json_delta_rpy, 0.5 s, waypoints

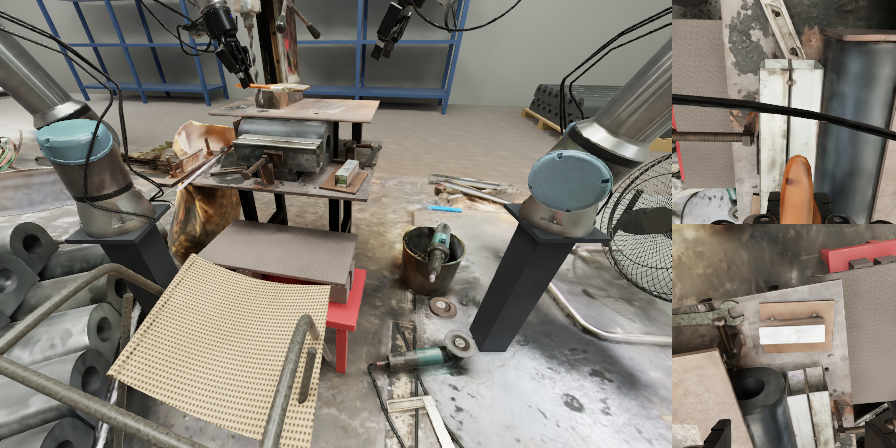R 210 -106 341, 16 39 -91, -93 38 0, 87. L 291 252 280, -7 -33 -94, 98 -20 0, 24. Camera -560 -1 379, 82 0 -57, 0 -100 0

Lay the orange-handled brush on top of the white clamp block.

{"right": {"position": {"x": 0.0, "y": 0.1, "z": 0.0}}, "left": {"position": {"x": 3.6, "y": -5.2, "z": -86.8}, "rotation": {"roll": 0.0, "pitch": 0.0, "yaw": -1.3}, "grip": 0.00}}
